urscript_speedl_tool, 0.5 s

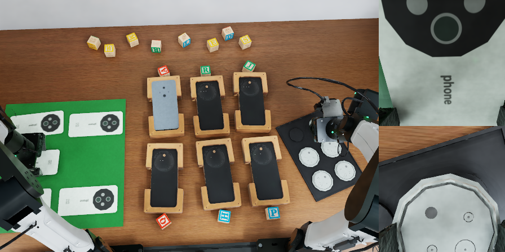R 390 872 336, -5 91 41, 100 1 10, 53. L -428 896 238, 6 100 -6, -5 7 100, 73. Camera 916, 0 93 36, 100 0 0

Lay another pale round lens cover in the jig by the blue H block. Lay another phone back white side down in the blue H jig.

speedl(in_tool([-0.029, -0.251, -0.053, 0.10, 0.08, 0.04]), a=5) # right
rq_move(148) # right
speedl(in_tool([-0.001, 0.000, -0.076, -0.02, 0.01, -0.01]), a=5) # left
rq_move(98) # left
